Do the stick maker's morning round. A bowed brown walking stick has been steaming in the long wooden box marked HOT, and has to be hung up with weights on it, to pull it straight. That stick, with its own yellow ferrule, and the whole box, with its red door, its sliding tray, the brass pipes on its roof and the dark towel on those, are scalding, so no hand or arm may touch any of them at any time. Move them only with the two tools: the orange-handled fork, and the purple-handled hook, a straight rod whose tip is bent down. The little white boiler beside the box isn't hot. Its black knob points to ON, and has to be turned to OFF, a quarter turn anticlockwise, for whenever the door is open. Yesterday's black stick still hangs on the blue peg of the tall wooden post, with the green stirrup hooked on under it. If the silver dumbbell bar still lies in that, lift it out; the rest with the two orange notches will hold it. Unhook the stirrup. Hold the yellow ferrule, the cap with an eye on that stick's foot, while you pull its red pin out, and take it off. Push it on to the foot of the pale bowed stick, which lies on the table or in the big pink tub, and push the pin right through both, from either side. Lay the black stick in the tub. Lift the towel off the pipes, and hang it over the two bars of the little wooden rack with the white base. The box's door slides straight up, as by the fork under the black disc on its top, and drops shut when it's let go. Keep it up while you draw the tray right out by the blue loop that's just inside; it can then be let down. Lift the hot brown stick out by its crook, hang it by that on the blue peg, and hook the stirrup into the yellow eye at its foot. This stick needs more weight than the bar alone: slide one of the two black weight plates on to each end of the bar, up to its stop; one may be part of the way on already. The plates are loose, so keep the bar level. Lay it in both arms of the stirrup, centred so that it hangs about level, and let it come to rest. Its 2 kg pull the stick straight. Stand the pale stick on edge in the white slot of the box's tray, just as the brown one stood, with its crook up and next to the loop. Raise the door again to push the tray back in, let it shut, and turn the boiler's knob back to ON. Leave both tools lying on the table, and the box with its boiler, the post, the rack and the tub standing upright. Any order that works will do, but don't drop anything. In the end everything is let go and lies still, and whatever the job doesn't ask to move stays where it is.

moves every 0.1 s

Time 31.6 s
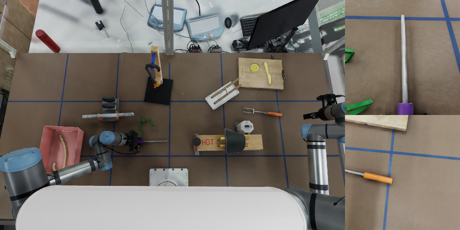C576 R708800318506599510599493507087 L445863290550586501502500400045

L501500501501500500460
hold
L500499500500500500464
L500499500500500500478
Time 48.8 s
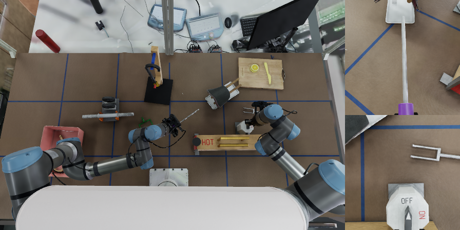C576 R626822311501600498600499499030 L506829312539588528558500419021

hold
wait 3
R504501503500497500500
R508501505500494501500
R520500511500485501500
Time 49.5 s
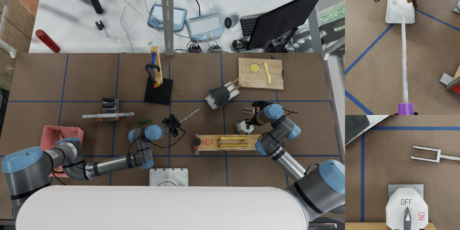C576 R626822312500600499600500501030 L506829312539588528558500419021

R530500516501477501500
R544500524502465502500
R554500530502456502500
R563500535502449502500
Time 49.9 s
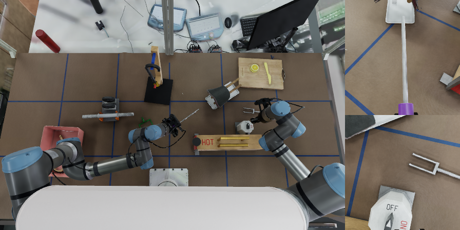C576 R636822317499600500596501527030 L506829312539588528558500419021

R568500537502445502500
R570499539503443502500
R571499539503443503500
R571500539503442503500
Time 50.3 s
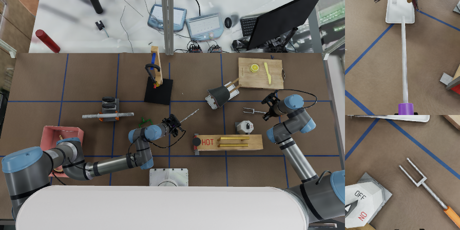C576 R650822325498600501578501563030 L506829312539588528558500419021

R571501539503442503500
R568511537503445503505
R565521535502448503505
R553540527502459502509
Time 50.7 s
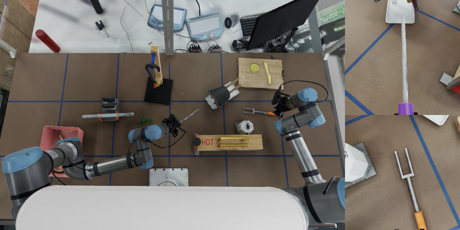C576 R667823334495600501540501591030 L506829312539588528558500419021

R541556520501469501509
R528566512501480501511
R517572506501488500508
R509562501500494500508
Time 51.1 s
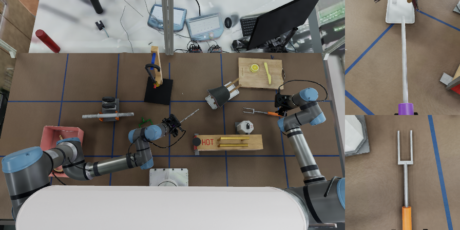C576 R677838339493600501516500599039 L506829312539588528558500419021

R505551499500497500506
R502534498
R501521499
R500512499
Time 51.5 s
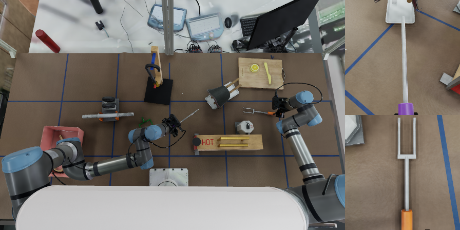C576 R678847339493600501515500599044 L506829312539588528558500419021

R500506499
R500503499
R500502499
hold
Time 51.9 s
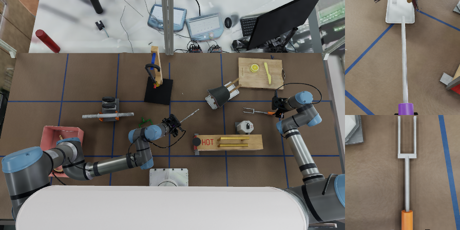C576 R678849339493600501514500599044 L506829312539588528558500419021

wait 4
R500506500
R499512500
R499524500
R498534500
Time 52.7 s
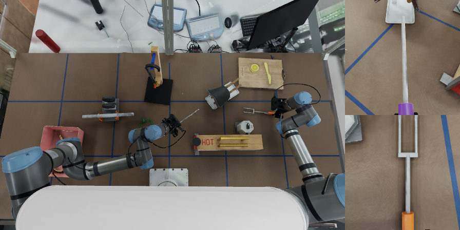C576 R678852339493600501514500599044 L506829312539588528558500419021

R498536500
R498536500
R498531500
R498527500
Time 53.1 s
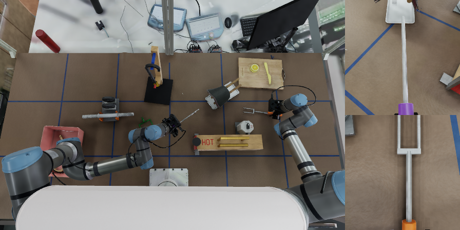C576 R677860339493600501514500599044 L506829312539588528558500419021

R499519500
R499512500
R500506500
R500503500
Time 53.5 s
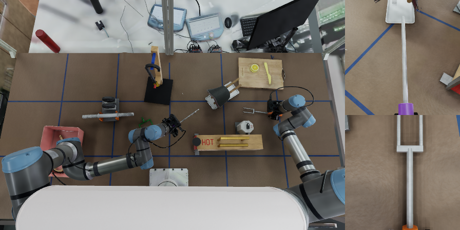C576 R677864339493600501514500599044 L506829312539588528558500419021

R500501500500500500460
R500500500500500500460
R500500500500500500460
hold
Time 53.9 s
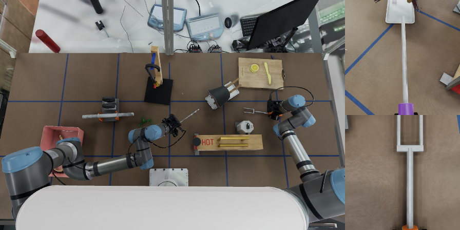C576 R677864339493600501514500599028 L506829312539588528558500419021

R500500500500500500463
R500500500500500500479
R500500500500500500479
R500494500500500500479
R500488500
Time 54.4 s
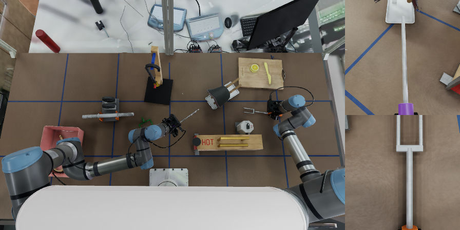C576 R677864339493600501514500599020 L506829312539588528558500419021

R500470501
R501453501
R501431500
R500415500
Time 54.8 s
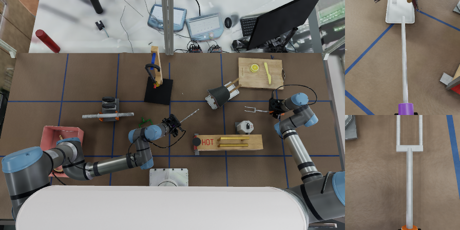C576 R677854339493600501514500599020 L506829312539588528558500419021

R492406499500498500490
R484402497500495500490
R464415495500489501490
R447429492500483501490
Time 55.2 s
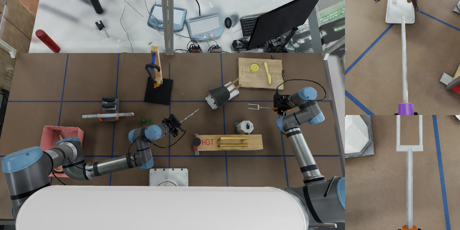C576 R673832339493600500510500600020 L506829312539588528558500419021

R427452490500477501490
R412470488500472501490
R401485487500468501490
R394494487500466501490
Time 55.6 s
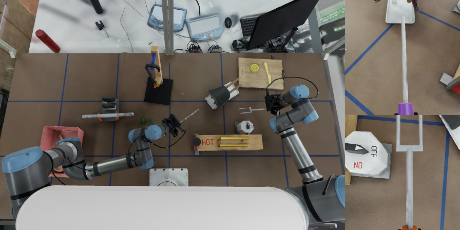C576 R653823337493600499488500599020 L506829312539588528558500419021

R391499487500465501490
R389501487499465501490
R389502487499465501490
R389503487499465501490
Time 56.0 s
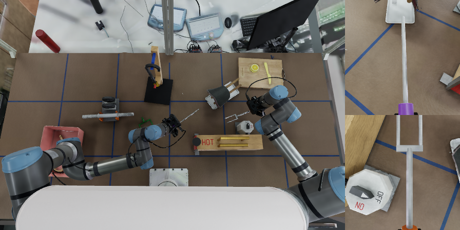C576 R630823335493600496463501593020 L506829312539588528558500419021

R389503486500465501490
R390503486500465501490
R394505483500470501490
R398508480500474501490
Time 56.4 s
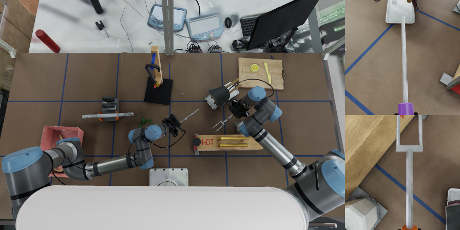C576 R601825332493600494436501577020 L506829312539588528558500419021

R408511475500482501490
R418514472500488501490
R436513475500494501490
R451511479500497500490
